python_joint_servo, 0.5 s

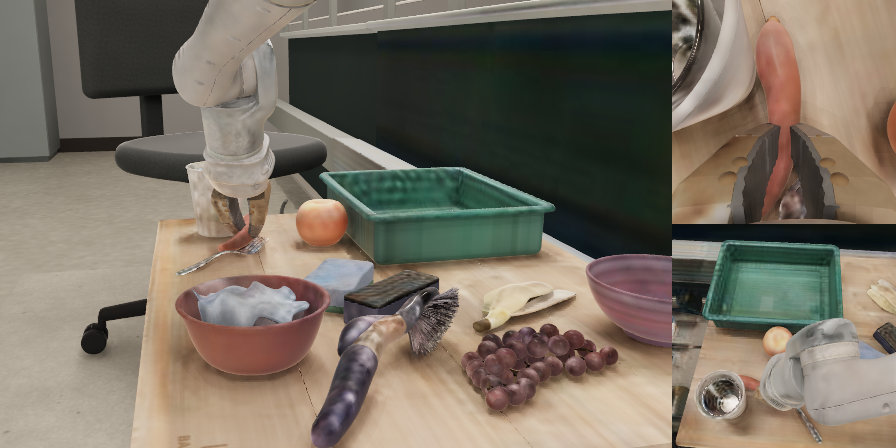R joints 1 57 72 103 -73 45 35, 448 244 16, 15 39 -91, 92 -39 -2, 24. Camera 272 -769 288, 29 92 -25, 95 -30 0
arm.servo_j([0.025, 0.998, 1.254, 1.792, -1.274, 0.792, 0.613])
arm.gripper.move(0.024)

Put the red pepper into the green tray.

arm.servo_j([0.017, 0.964, 1.260, 1.786, -1.221, 0.802, 0.578])
arm.gripper.move(0.018)
